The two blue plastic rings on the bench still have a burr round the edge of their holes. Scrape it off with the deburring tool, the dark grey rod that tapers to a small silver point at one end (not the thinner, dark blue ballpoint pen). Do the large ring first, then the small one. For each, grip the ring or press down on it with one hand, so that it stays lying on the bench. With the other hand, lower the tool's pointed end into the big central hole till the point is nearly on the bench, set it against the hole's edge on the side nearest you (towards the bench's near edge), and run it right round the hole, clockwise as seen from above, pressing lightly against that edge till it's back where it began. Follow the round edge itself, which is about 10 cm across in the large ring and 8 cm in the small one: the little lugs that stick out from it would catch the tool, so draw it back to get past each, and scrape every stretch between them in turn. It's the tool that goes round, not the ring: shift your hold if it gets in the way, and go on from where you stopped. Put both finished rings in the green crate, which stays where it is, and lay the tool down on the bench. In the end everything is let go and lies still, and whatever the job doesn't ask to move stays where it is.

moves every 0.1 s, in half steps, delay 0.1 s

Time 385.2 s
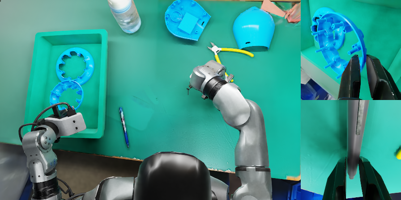C580 R531711278521595479564503577015e531642259 L413681264496588547517547413010e421650197

R515510516505504494490 L462496507506476505491e495486503
R517504517507504495490 L465502509506480505491e496488504
R515498516507502495490 L469508510506482505491
R516496515505502494490 L475512513506482502491
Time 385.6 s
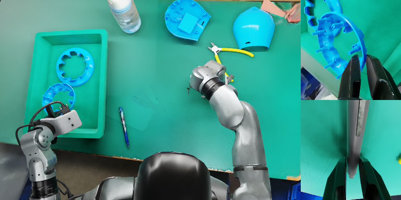C580 R531713278521595478565503576015e529644259 L407683264488589544527545415010e420649197

R515496513505502494490 L474512512506484505491
R515496513507502495490 L471512512505484507491
R515496513507502495490 L472512510505484507491
R510496509504502496490 L478504513506488505491
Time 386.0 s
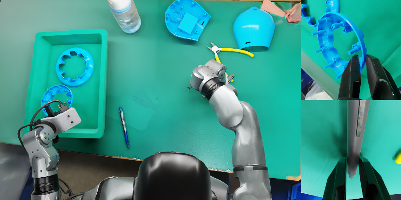C580 R532713279523595479565501576015e529644259 L404688263485590541535543417010e420649198

R504498504 L481502513507492507491
R504498504 L482504514507494507491
L482506514507494507491
L482504514507492507491
